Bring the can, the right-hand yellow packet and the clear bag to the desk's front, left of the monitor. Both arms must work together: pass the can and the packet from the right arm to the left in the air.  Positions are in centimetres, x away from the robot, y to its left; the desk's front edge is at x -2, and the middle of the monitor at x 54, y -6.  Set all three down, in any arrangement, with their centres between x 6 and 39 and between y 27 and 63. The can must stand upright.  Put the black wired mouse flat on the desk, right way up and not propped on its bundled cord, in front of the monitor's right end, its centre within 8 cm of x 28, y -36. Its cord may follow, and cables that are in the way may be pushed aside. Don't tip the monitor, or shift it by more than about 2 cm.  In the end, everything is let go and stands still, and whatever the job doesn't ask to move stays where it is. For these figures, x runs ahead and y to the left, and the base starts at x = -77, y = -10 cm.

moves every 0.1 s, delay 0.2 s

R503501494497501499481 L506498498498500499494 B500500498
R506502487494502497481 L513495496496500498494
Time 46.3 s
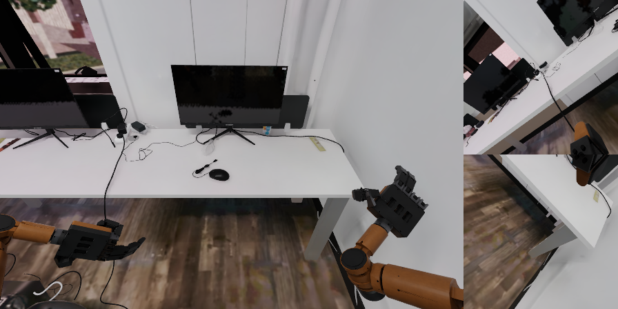C539 R635662391489570570401498487150e634634283 L379692371472539587596505529151e364639277 E500539

R511504477490504495482 L524491493492500496495
R515506468486506493482 L532488490489500495495
R517506459482507492481 L541484488487500493495
R519507450479508491482 L550482486484500491500
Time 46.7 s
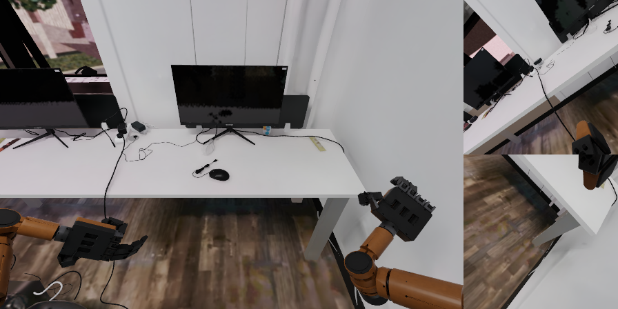C539 R640664381500581559400504494113e637634277 L388688368474552581596504529140e367638280 E500539

R516505447478507494482 L553481486483501491495e517497517
R512501447477506497482 L553480485483500492495e516496517
R507498446478506502486 L552480485484500492494
R502495444478506505485 L554480485483501491495
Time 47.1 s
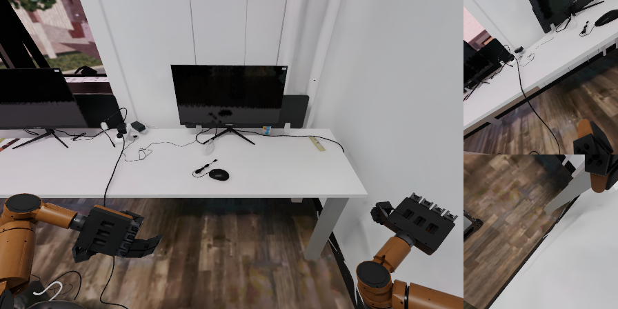C539 R648666358514596525401514502076e642634267 L410681360481575563596499529130e377637287 E500539

R500494453481505506500 L554480485482501491495
R499495462484505506500 L553480485483500491500e521493511
R499497473489503504500 L553480484485500491493e517494505
R498498483494502503500 L552481483487502492494
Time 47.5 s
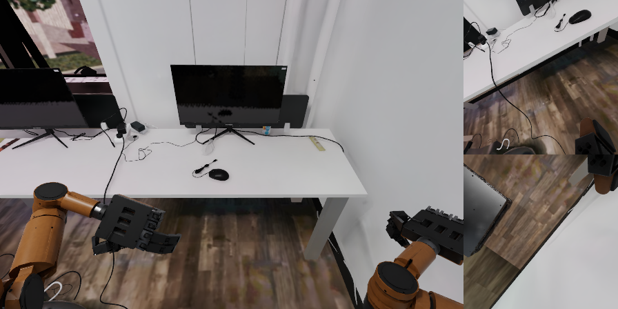C539 R649664336508599494401508507061e643634259 L434673353492592540595495530119e388634293 E500539

R499499491497501501500 L553480482494505493493
L553479481501507494493
L552478480509509496492e510499488
L552478479515511497494e503501487
